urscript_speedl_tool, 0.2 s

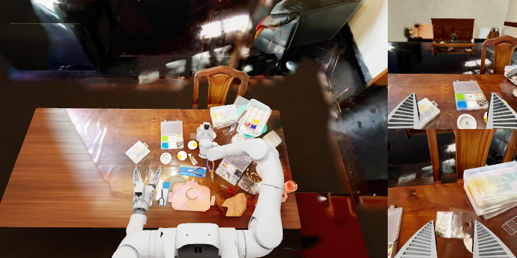R 88 1287 601, 4 74 68, 100 2 -8, 65. L -237 1137 294, 1 35 94, 100 -1 -1, 119. Camera 1415, 1 91 42, 100 -1 0

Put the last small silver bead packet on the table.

speedl(in_tool([-0.059, -0.072, 0.034, 0.07, 0.05, -0.10]), a=5) # right
rq_move(128) # right
speedl(in_tool([0.000, 0.000, 0.000, 0.00, 0.00, 0.00]), a=5) # left
rq_move(3) # left
